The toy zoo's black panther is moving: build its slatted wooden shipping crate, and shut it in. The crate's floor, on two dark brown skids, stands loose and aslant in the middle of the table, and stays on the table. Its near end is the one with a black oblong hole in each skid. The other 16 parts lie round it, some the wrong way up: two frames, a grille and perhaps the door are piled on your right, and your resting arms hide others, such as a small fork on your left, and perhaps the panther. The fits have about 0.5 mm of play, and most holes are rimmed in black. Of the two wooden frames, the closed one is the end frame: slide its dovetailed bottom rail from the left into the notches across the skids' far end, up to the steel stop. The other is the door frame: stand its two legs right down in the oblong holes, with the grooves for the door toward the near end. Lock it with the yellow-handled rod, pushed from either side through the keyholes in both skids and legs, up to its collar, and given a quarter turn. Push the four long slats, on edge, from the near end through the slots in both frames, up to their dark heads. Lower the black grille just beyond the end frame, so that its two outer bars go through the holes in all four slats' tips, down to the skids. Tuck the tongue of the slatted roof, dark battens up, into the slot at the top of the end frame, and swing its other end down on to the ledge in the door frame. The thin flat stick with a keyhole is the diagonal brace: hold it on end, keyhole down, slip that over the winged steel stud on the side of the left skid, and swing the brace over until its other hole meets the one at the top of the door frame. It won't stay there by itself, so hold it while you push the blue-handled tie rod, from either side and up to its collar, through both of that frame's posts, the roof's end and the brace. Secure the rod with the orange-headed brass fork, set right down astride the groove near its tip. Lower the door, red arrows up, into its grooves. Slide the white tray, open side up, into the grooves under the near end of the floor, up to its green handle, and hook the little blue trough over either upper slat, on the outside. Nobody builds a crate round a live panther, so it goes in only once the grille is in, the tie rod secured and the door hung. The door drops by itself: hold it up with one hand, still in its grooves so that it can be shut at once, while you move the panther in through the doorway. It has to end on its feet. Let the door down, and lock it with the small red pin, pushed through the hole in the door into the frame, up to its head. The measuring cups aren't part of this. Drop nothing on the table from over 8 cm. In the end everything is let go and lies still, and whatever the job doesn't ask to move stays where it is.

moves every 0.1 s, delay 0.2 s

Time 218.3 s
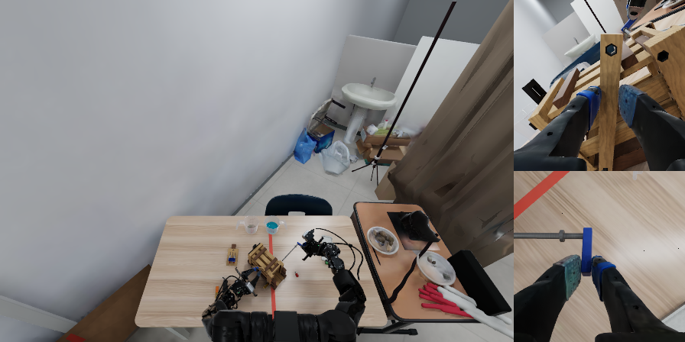C545 R562777384452573549571499571008e591723307 L507779353575487564558559444015e463740291

L504507494506499507490
L502505496504499504490
L501505497503499503490
L502506497504499505490
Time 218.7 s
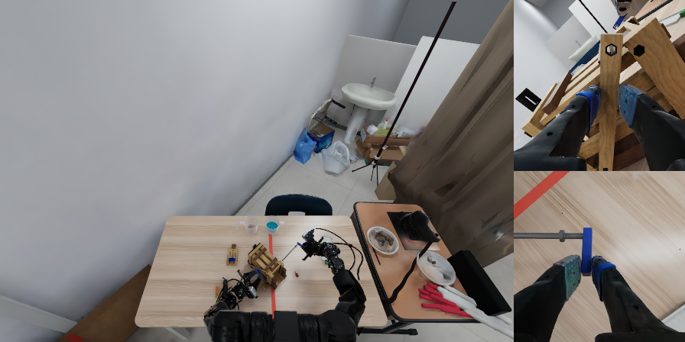C545 R562777384452573549571499571008e591723307 L509781352576488564553568449015e465741291

L502506497503499505490
L503506496503499505490
L503506497504498506490
L503505498503498505490
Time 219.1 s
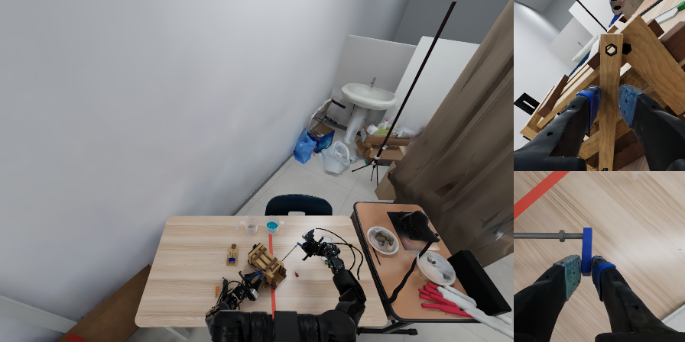C545 R562777384452573549571499571008e591723307 L511782351577489564549574453015e466741291

L501503499501498502490
hold
hold
hold
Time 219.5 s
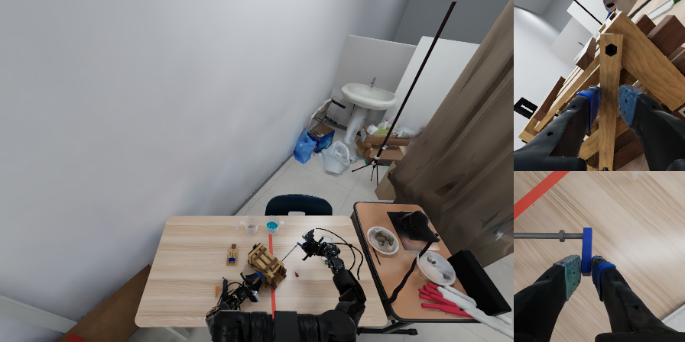C545 R562777384452573549571499571008e591723307 L511783350576491564546577456015e466741291

hold
hold
hold
hold
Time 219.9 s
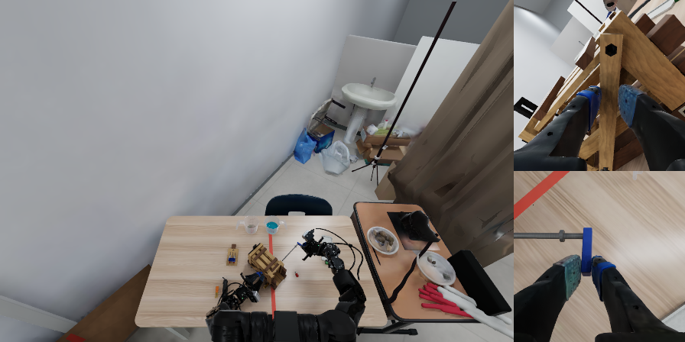C545 R562777384452573549571499571008e591723307 L511783350576491564546577456015e466741291

R498499499500500501493
R497499498499500502493
R497500498
R499501498
hold
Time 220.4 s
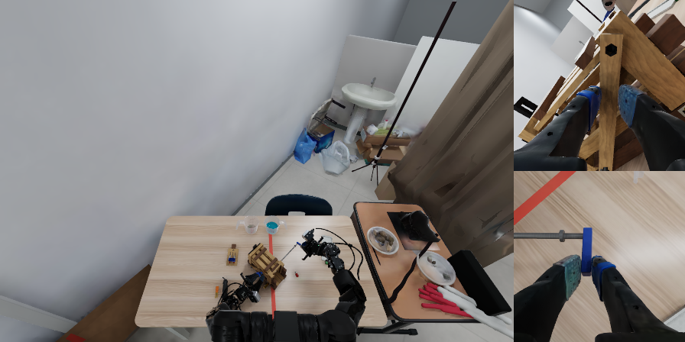C545 R562776384451573549571500571008e591723307 L511783350576491565546577457015e466741291

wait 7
R499501498
R498501497
R497501497
R498499499
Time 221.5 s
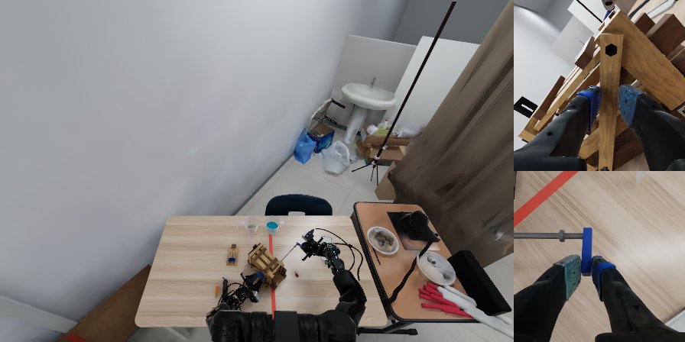C545 R561777383451572548570500571008e591724306 L511783350576491565546577457015e466741291

R498500499
R498500498e506494500
R497501497e506494500
R498500498
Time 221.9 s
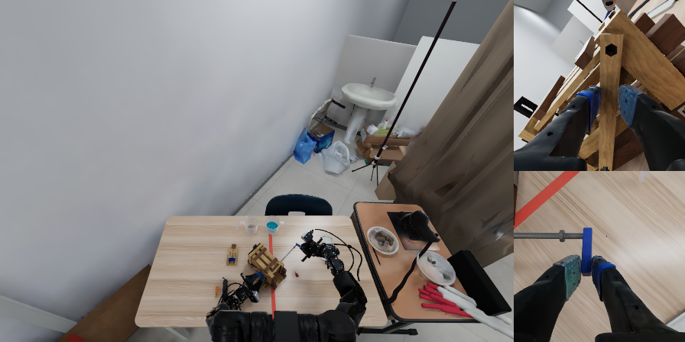C545 R560777382451573548571501570008e592724306 L511783350576491565546577457015e466741291

R497500498
R498500498
R498499500
hold
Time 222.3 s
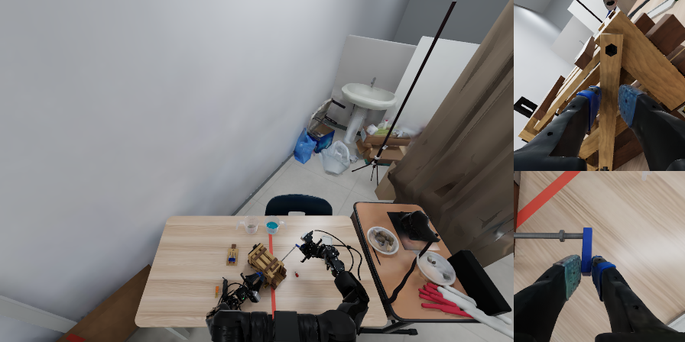C545 R560777382452573549571500571008e593723305 L511783350576491565546577457015e466741291

hold
hold
hold
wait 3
R498501498
